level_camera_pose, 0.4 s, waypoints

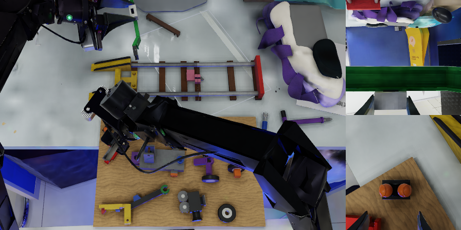R -122 811 292, -44 86 24, 49 1 87, 40. L -83 626 480, 91 35 21, -19 -9 98, 28. Camera 855, 1 93 37, 100 -1 0
R469703323456586524549501587040 L479657370591535521481491598028

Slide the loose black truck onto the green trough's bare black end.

R469703323455586524549501587041 L480655369592534520482490598000
